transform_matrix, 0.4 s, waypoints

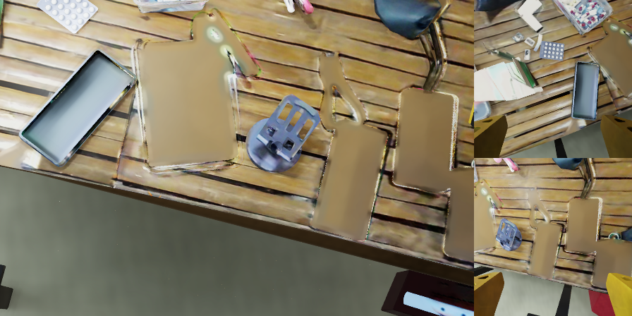R 273 -331 284, 40 21 -89, 9 -98 -19, 81. L 286 284 278, 47 -23 -85, -33 -94 8, 74. Camera 0 3 846, 28 -8 -96, 17 -98 13
right matrix: 0.911 0.089 0.402 0.273 0.002 -0.977 0.212 -0.331 0.412 -0.193 -0.891 0.284; gripper: 0.081
left matrix: 0.820 -0.331 0.467 0.286 -0.246 -0.940 -0.235 0.284 0.517 0.078 -0.852 0.278; gripper: 0.074

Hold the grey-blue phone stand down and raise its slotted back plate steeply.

right matrix: 0.916 0.188 0.354 0.282 0.018 -0.901 0.432 -0.307 0.400 -0.390 -0.829 0.264; gripper: 0.075
left matrix: 0.677 -0.616 0.403 0.288 -0.430 -0.775 -0.462 0.221 0.597 0.139 -0.790 0.258; gripper: 0.064
